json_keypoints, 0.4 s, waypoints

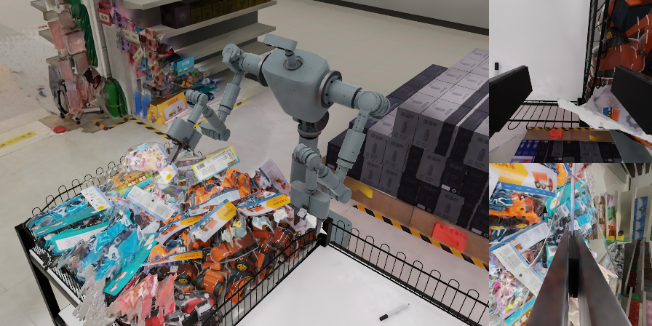R 640 -173 445, 78 11 -62, 63 -14 77, 0. L 461 411 322, -1 1 -100, 2 -100 -1, 87. Camera 1531 1061 1458, -61 -56 -56, -67 74 0
{"right": {"points": [547.0, -186.9, 518.9, 634.2, -171.9, 437.2, 646.8, -174.7, 452.6]}, "left": {"points": [461.6, 410.1, 441.7, 461.9, 357.0, 321.4, 459.6, 464.4, 322.0]}}

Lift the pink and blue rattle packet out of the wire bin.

{"right": {"points": [568.0, -121.9, 561.2, 665.7, -99.8, 494.3, 675.9, -102.6, 511.3]}, "left": {"points": [461.6, 410.1, 441.7, 461.8, 356.9, 321.4, 459.5, 464.4, 321.9]}}
